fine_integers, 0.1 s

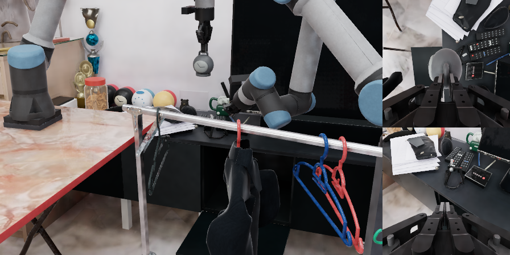R 288 -48 739, 64 45 -62, 57 -82 0, 1. L 427 97 951, 3 0 -100, 99 -10 3, 8. Camera -1286 -336 1213, 91 26 -32, 27 -96 0
28845,-4814,73911,-24907,-7866,-12117,125,42741,9655,95094,23167,20968,388,826

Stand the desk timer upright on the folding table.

28868,-4792,73939,-24904,-7876,-12115,18,30909,8979,96919,23509,20558,361,7
